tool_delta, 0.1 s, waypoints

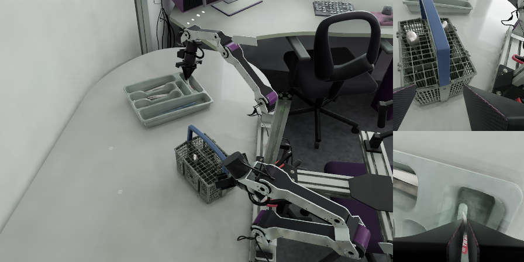R -53 1026 1390, -17 95 -25, 70 30 65, 3. L 108 869 658, -21 67 71, 95 -3 31, 49. Camera 1064, 0 71 70, 100 0 0

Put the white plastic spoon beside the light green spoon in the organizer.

R501497502500500499497 L500500501500501501501
